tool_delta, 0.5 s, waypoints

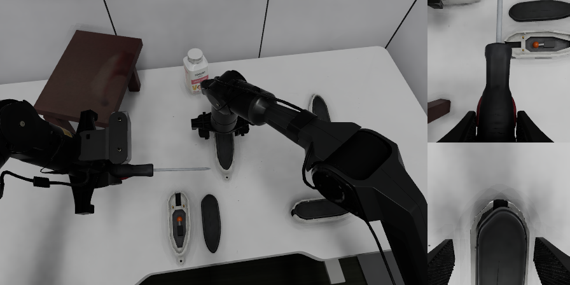R 20 650 425, -2 97 23, 99 0 10, 64. L -174 494 243, 29 93 22, 9 20 -98, 32. Camera 693, 0 86 52, 100 0 0

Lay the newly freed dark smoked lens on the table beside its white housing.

R502503497500503501500 L500500500500500500486
